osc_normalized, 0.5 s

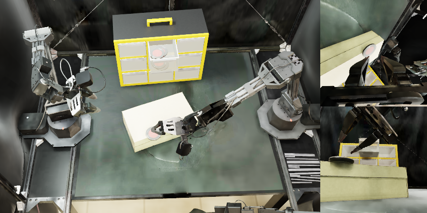R -102 83 140, 20 71 -68, -35 70 63, 42. L -58 303 268, 15 -69 -71, 97 23 -1, 61. Camera -747 101 1264, 56 -3 -83, -4 -100 0

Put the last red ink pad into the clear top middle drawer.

[-0.098, -0.105, -0.101, 0.477, 0.096, -0.292, -0.40, 0.000, 0.000, 0.000, 0.000, 0.000, 0.000, -1.00]
